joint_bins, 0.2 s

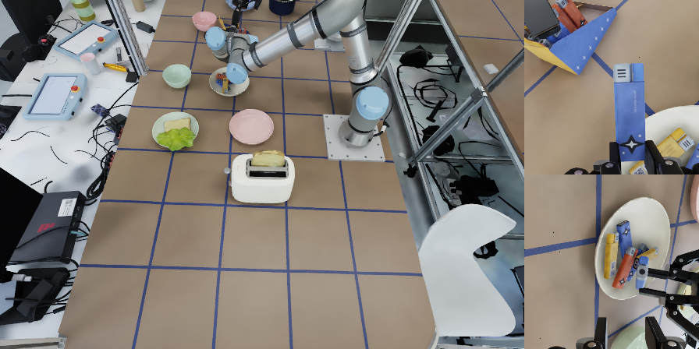R joints 88 -77 117 -148 -51 -174, 571 -97 174, 26 62 -74, -5 78 63, 34. L joints -96 -119 -98 -52 53 125, 594 15 104, -5 -61 -79, -76 54 -37, 24. Camera 456 1138 999, -4 -49 -87, -100 -1 5

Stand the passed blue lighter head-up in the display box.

128 129 128 125 130 131 100 129 129 125 131 125 113 0
